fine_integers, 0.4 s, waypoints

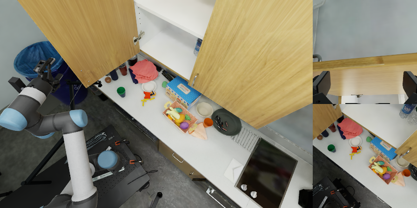R 177 310 757, 83 53 -16, 21 -3 98, 85. Camera 123 -327 1272, 35 29 -89, 64 -77 0
17733,31023,75742,11103,17264,15887,8494

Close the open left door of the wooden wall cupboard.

20787,36870,75675,11762,14608,13272,8493
